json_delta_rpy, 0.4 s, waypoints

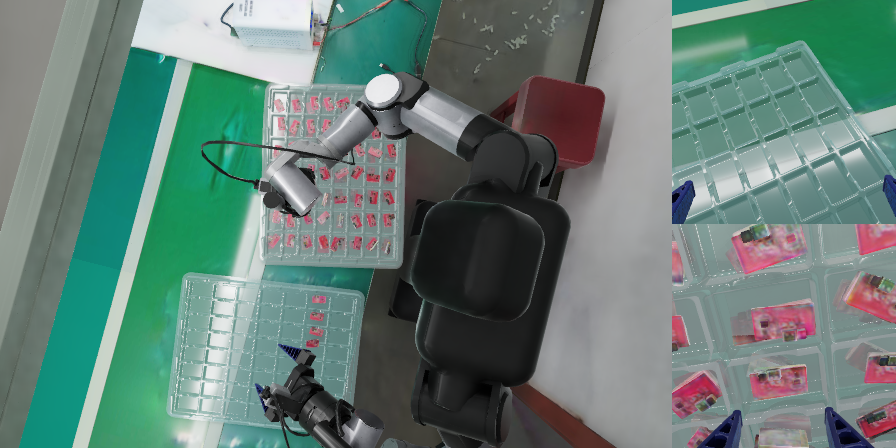R 376 -105 68, 3 -2 -100, 10 -100 2, 46. L 343 314 229, 79 -23 -56, -26 -96 1, 103. Camera 262 7 1360, 1 -4 -100, -97 -25 0

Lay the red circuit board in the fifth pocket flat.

{"right": {"position": {"x": -46.6, "y": -2.9, "z": 3.1}, "rotation": {"roll": 3.1, "pitch": -25.0, "yaw": -7.3}}}
